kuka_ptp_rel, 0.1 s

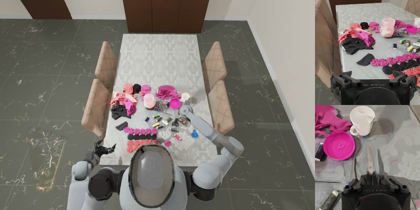R joints -19 51 -34 90 119 -29 72, 581 -230 43, 41 -11 -91, -26 -97 0, 26. L joints 129 -71 -73 -136 -29 31 31, 298 330 156, 77 -24 -59, -28 -96 3, 102. Camera -81 -20 1306, 51 1 -86, 2 -100 0

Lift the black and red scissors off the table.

R: PTP_REL {A1 -0.01, A2 -0.04, A3 -0.08, A4 -0.03, A5 0.01, A6 0.03, A7 -0.09}
R: GRIP(0.0)
